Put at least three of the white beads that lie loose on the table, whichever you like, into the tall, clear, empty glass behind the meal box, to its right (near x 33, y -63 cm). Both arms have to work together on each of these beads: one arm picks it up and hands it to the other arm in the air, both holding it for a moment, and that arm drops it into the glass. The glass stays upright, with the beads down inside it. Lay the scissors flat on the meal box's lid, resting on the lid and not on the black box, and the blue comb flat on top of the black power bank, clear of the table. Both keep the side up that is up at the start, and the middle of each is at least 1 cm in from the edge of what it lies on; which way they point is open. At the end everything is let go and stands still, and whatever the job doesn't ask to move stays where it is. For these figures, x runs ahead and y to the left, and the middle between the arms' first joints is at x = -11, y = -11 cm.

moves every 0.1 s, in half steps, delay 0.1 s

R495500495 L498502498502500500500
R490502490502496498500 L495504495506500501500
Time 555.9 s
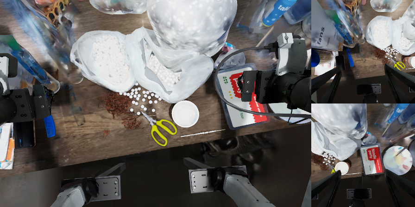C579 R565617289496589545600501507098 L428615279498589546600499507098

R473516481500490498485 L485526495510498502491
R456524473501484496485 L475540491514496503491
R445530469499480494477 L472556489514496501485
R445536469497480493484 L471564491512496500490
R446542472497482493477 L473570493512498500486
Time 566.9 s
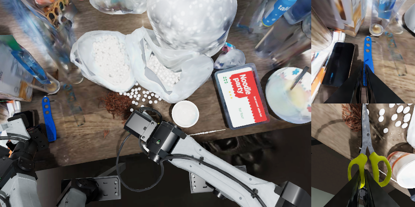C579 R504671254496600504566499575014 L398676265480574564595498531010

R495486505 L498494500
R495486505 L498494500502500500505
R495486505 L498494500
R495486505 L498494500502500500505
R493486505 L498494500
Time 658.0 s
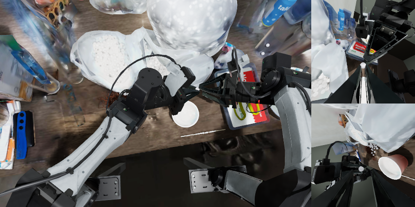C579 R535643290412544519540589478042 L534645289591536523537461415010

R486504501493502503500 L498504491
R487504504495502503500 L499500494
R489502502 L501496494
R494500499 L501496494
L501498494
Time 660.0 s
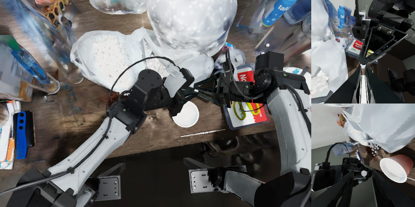C579 R533645291412545518540588474042 L533647288590536523537460416010

L501496496
L501496496
L501496496
L501496496
L501496496
L501496496
L500496498
R500498502500500500495 L500496498
R500498502500500500495
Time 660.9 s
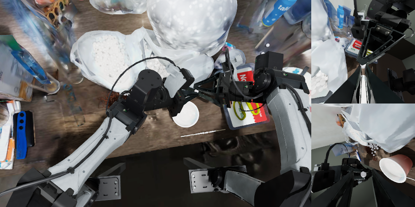C579 R533645291412545518540588474040 L533646288591536522536460416010

R500498502500500500495
R502498502502500500495
R502498502502500500495
R502498500502500500495
R502496500502500500495
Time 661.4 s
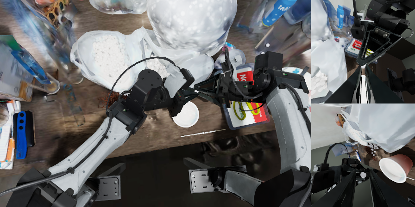C579 R533645291412545517540588473032 L533646288591536522536460416010

R502496500502500500495
R502496502502500500495
R502498502502500500495
R502496500502500500495
R502496500502500500495
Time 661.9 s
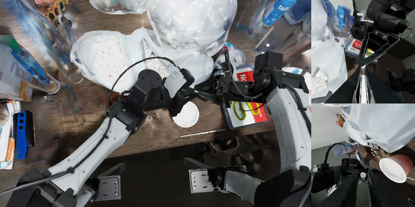C579 R533645291412545517540588473023 L533646288591536522536460416010

R502496500502500500495
R502496502502500500495
R502496500502500500495
R502496502502500500495
R502496502502500500495
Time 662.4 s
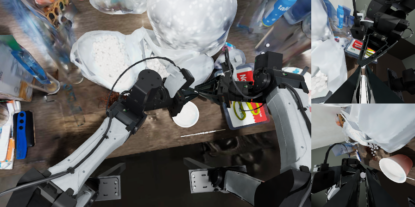C579 R533646291412545517540588473014 L533646288591536522536460416010

R500496502502500500495
R500494502502500500495
R500494502502500500495
R500494502502500500495
R500494502502500500495
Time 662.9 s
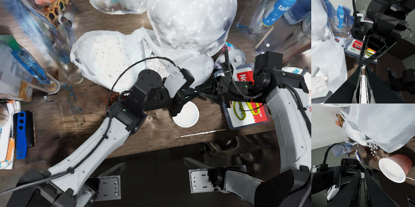C579 R533646291413546517540587473010 L533646288591536522536460416010

R500494502502500500508
R500494502
R500494502
R500494502
R500494502
R500494502
R500494502
R500494500
R500496500
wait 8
R502496502 L500500498500502500514
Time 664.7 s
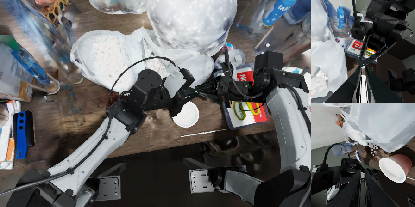C579 R533646291413546517540587473010 L533646288591536522536460416010

R502494502 L498498500502502500512
R512488510506502501500 L489494496504502499506
R523482517506502499500 L479488494507500497500
R536482523506500499500 L464494485506500499500
R547488529507500497500 L451506481
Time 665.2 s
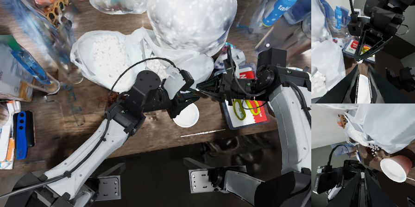C579 R535641293413545519541588476010 L532644285592534520533460415022

R559504533508502487500 L441512479
R563510534510504478500 L435514476499498504500
R575514532510508467500 L428508472
R584518530505510462500 L424502471
R593522526502512460500 L432500473
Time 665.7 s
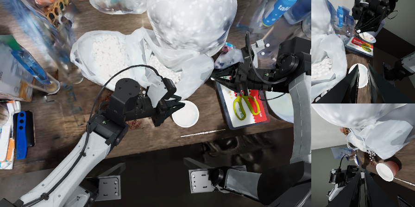C579 R546637300419552526548586481010 L520644280591535521535459416022

R595522524500512457500 L443500477
R599524523500512457500 L462508485
R599524523500512455500 L477512492
R599526527500514455500 L490518498
R598526531500514457500 L495524503
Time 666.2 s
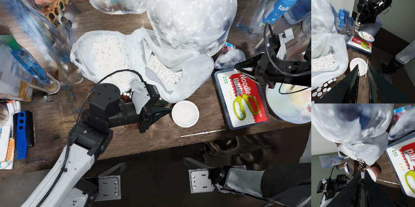C579 R562636305437568537566572481010 L512641276592534520534461414022

R599526539500516457500 L497526507497496504500
R598528543498518459500 L499528508497496504500
R597528545498518459500 L497528507495496505500
R597528545498520459500 L496528509495496505500
R595530546498520459500 L496528509495496505500
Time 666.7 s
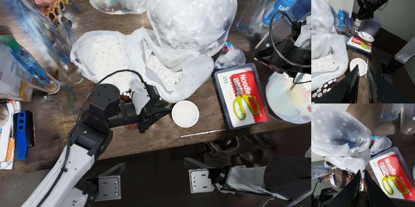C579 R578635315459578547581555480010 L512641276592533520533461414022

R593532548498520459509 L496528509495496505500
R590534554498520459500 L496528509495496505500
R585536559495520460500 L494528509495496505500
R582538560495522460500 L495524507495496505500
R578538563497522461500 L497516506
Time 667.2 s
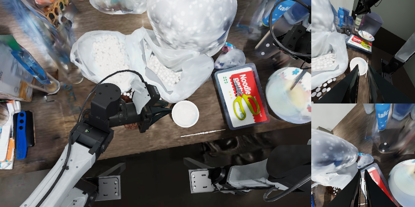C579 R595636328488581557591532474010 L512643276592534520533460415022

R574538563497520461500 L497512506
R576538561497520461500 L497512506
R558536537493516472500 L497512506
R555534531493516474500 L497512506
R555528533495514473500 L497512506
